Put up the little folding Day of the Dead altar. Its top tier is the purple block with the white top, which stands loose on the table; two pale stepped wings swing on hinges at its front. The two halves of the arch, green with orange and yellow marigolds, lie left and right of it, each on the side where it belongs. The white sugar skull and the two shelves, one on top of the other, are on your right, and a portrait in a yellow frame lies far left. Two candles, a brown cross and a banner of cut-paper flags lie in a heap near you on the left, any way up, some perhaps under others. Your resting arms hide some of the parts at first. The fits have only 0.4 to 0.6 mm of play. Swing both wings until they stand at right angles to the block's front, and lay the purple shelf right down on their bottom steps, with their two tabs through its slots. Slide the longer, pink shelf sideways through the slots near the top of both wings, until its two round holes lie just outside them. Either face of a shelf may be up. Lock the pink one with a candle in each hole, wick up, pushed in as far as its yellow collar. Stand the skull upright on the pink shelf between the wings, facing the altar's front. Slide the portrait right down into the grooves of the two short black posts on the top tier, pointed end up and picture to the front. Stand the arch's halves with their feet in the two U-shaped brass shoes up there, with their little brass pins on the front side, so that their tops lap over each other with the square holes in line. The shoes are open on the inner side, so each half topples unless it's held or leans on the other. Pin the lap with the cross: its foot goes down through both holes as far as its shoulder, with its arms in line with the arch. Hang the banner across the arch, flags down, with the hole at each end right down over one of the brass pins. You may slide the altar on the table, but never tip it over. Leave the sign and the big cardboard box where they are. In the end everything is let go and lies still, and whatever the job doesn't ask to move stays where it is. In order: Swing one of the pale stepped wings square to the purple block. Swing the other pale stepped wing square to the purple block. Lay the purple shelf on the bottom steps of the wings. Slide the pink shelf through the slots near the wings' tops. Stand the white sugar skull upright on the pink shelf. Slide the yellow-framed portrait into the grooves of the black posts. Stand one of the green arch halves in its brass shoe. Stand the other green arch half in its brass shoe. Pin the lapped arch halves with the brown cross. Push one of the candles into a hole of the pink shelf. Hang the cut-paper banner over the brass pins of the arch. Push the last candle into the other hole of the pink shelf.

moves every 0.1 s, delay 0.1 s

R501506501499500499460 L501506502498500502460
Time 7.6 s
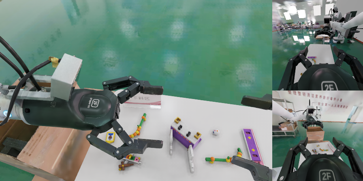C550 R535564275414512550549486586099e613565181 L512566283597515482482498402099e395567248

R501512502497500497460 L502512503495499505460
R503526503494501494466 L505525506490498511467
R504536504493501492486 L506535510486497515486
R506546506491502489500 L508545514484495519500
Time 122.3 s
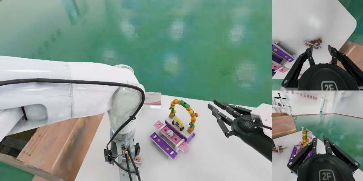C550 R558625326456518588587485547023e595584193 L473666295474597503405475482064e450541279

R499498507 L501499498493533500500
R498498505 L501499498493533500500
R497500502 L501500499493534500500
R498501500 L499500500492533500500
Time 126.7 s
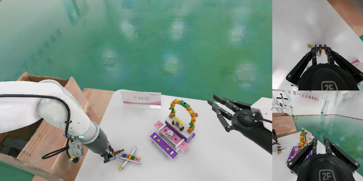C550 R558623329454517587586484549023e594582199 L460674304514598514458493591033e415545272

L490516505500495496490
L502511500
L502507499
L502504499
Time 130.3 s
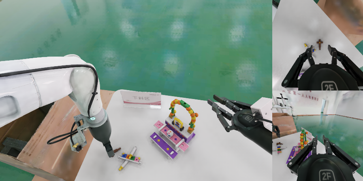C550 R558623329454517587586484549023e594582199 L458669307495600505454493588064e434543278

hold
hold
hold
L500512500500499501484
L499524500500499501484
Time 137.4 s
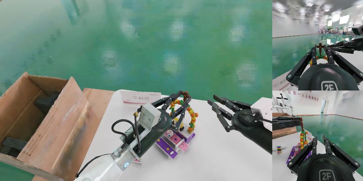C550 R558623329454517587586484549023e594582199 L532614328580497560560498420033e422600226

L501502499
L501503499
L501503500
hold
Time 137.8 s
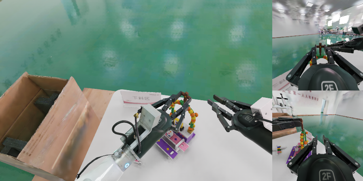C550 R558623329454517587586484549023e594582199 L532615328580497560560498420033e422600226

hold
hold
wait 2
L499500499499500501490
L499501499
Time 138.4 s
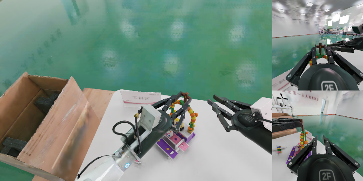C550 R558623329454517587586484549023e594582199 L532615328580497560560498420033e422600226

L497504500
L498505500
L499504500
L500504499
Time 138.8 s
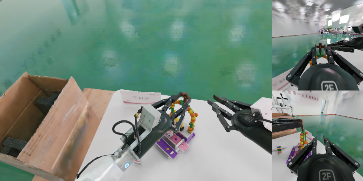C550 R558623329454517587586484549023e594582199 L531616328580498560560498420033e422600226

L501502499
hold
hold
hold
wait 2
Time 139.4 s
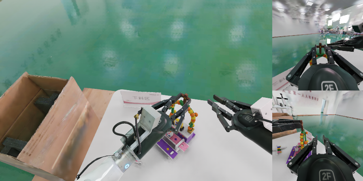C550 R558623329454517587586484549023e594582199 L532616328580498560560497420033e422600226

hold
L500502500
L500504500
L500504500
L500502500
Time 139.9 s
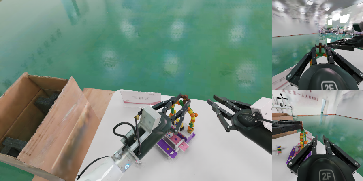C550 R558623329454517587586484549023e594582199 L532618328580498560560498420033e423600226

L500501500500500500515
L500501500500500500515
L500501500500500500512
hold
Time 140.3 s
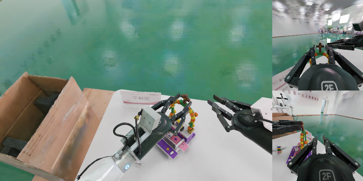C550 R558623329454517587586484549023e594582199 L531618328580498560560498420045e423600226

hold
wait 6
L496501496
L492501493
L480508485497502501510
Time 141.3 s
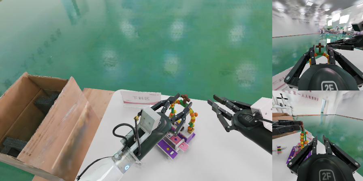C550 R558623329454517587586484549023e594582199 L531618327580498560560498420046e421599226

L471513480494505502510
L464528482486513506507
L462537486480520510500
L458536494481519517500
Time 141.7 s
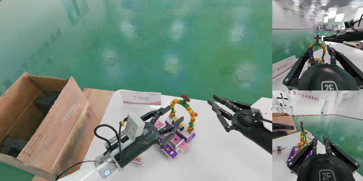C550 R558623329454517587586484549023e594582199 L520628318590513543544481412055e406587233

L461532494482518520500
L465530494482514523500
L466528496484511526500
L469525496485507527500
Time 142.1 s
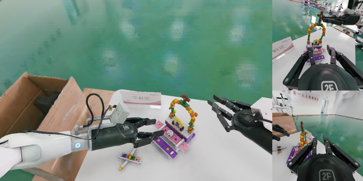C550 R558623329454517587586484549023e594582199 L507641314588545517534467412055e398563253

L470524498486504528500
L473522498488500527500
L476521498490497527500
L477522497491493527500
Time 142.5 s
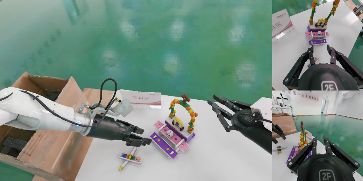C550 R558623329454517587586484549023e594582199 L495652311563577501547462420055e406539267

L477521498492489527500
L477522496494484525500
L478522496496481524500e588467515
L481520495497483521500
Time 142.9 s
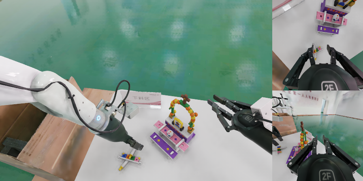C550 R558623329454517587586484549023e594582199 L484661308531595500576475440055e432520278

L485517496498485518500
L492512496499490511500
L496508496500495506500
L497505496500497503500
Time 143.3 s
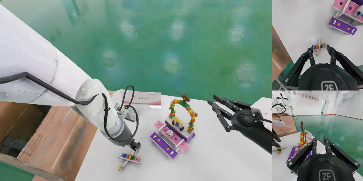C550 R558623329454517587586484549023e594582199 L478667307509600502591492458055e458516278

L501502498e496503501
L501501498e491503502
L499501499
L499502498
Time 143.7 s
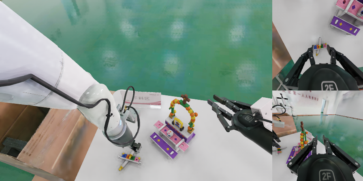C550 R558623329454517587586484549023e594582199 L478667307508600502591493459055e459517278

L500502498
hold
hold
hold
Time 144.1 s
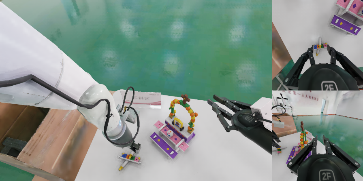C550 R558623329454517587586484549023e594582199 L478667306508600502591493459055e459517278

hold
hold
L502511502496501502470
L503523503492502504470
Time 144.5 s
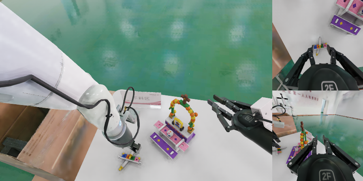C550 R558623329454517587586484549023e594582199 L478668307508600501591493458051e459519278

L502527499491500503479
L501526494493500503494e502547500
L501519495496500502500
L499514496
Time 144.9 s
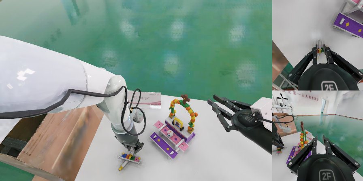C550 R558623329454517587586484549023e594582199 L479677308504600493590493458026e459535279

L499507498
L501502499
L500499500500501500475
L500499500500501500474
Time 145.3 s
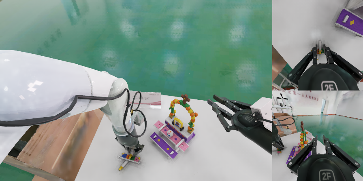C550 R558623329454517587586484549023e594582199 L479680307503600491590493458016e459539279

L500500500500500500485
L500499502500500500491
L500499501500500500491
L501500499500500500491
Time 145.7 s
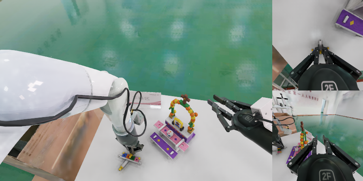C550 R558623329454517587586484549023e594582199 L479680308503600492590494458010e459539279

hold
hold
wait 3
L500495500
L500489500
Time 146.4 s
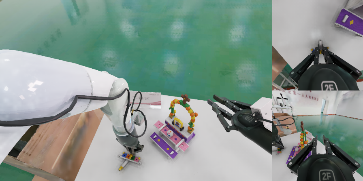C550 R558623329454517587586484549023e594582199 L479680307503600491590494458010e459538279

L493482500499507497491
L484478500499513495491
L472487501500520492491
L468497500500527489491e432507497
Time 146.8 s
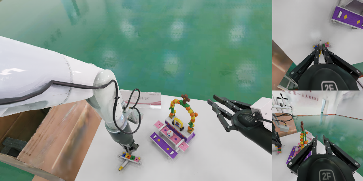C550 R558623329454517587586484549023e594582199 L476673307507599489582488444010e450533280

L461502498502527489491e428514491
L460503495503527490491
L462503495506527490491
L463503496508526491491
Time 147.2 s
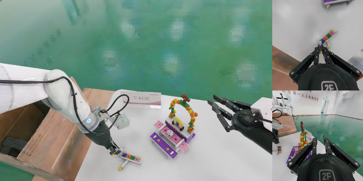C550 R558623329454517587586484549023e594582199 L461673308519598489542482411010e422537276

L463505495509526493491
L466507496510526494491
L477513496507515497491
L487518496502504499491
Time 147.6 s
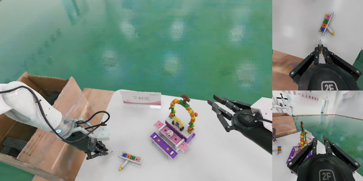C550 R558623329454517587586484549023e594582199 L450675308523597494509492401010e408542269

L498514498
L500509497
L502504497
L501502499
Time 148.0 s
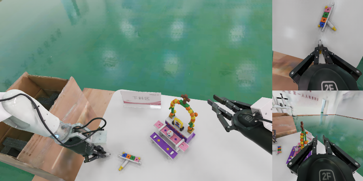C550 R558623329454517587586484549023e594582199 L448679307524597494507493401010e407545268

hold
L501501498
L501501498
L500501498
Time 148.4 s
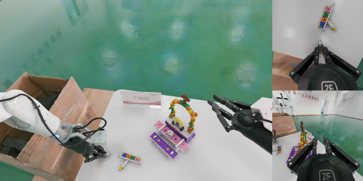C550 R558623329454517587586484549023e594582199 L448680307524597494507493401010e407546268

hold
hold
L500502500
L500504500
L500504500
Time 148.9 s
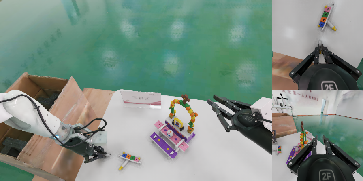C550 R558623329454517587586484549023e594582199 L448680307524597494507492401010e407546268

L501503500
L501502500500500500517
L500500500500500500517
L500500500500500500513
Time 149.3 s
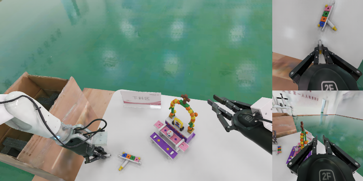C550 R558623329454517587586484549023e594582199 L448681307524597494507492401017e407547268

hold
hold
hold
L498494500
L497489500
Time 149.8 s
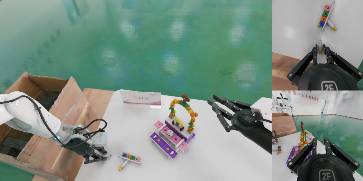C550 R558623329454517587586484549023e594582199 L448681307524597494507492401025e408545268

L495479501498499504532
L495472500496498508532
L505476503495501520522
L511486503494503530506
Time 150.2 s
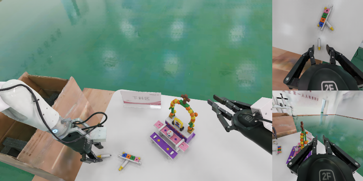C550 R558623329454517587586484549023e594582199 L446673306514598490512488401053e413539271

L519489505499507530500
L515492504503507527500
L507495501503506519500
L507496502502504511500
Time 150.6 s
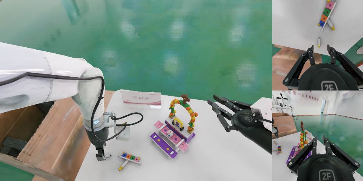C550 R558623329454517587586484549023e594582199 L451669307476597489513492401056e446533280

L500499500501502506500e513508499
Le501506500
L498501499
L497500499
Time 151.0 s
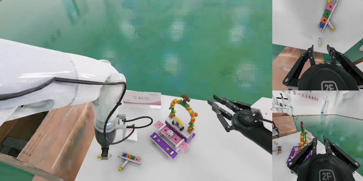C550 R558623329454517587586484549023e594582199 L453668308469595492510495401056e454535280

hold
hold
hold
hold
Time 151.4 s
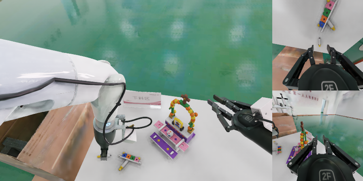C550 R558623329454517587586484549023e594582199 L452668307469595492510495401056e453535280

hold
hold
L499512500500499499469
L497524500500499499469
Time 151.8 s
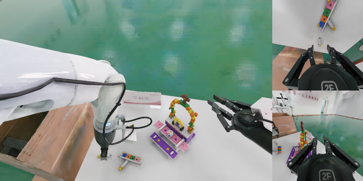C550 R558623329454517587586484549023e594582199 L452669307469595492511495401052e453536280

L495528498499499500479
L496526498499499500494
L499519497
L499514497
